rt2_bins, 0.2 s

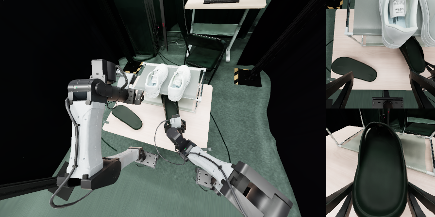R 265 76 97, 79 41 -45, 43 -90 -6, 85. L 274 277 316, 50 1 -87, 3 -100 0, 98. Camera 59 3 717, 40 23 -89, 27 -95 -13

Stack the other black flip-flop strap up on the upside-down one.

0 111 144 133 129 129 152 139 128 128 128 128 128 128 0
